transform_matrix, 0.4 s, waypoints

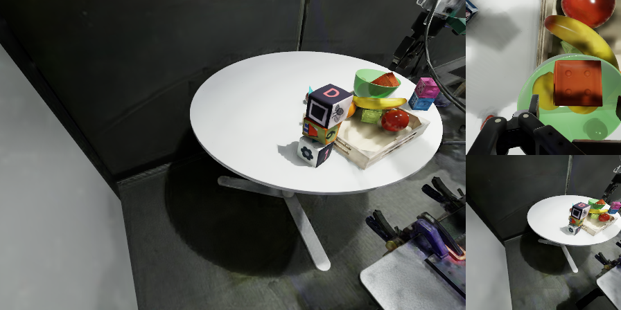R 603 -249 177, 10 25 -96, -17 96 23, 80. Camera 148 550 571, 65 -25 -71, -43 -90 -8
matrix: -0.981 -0.170 0.096 0.603 -0.142 0.957 0.253 -0.249 -0.135 0.235 -0.963 0.177; gripper: 0.080

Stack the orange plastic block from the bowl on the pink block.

matrix: -0.983 -0.152 0.099 0.605 -0.126 0.965 0.230 -0.235 -0.131 0.213 -0.968 0.133
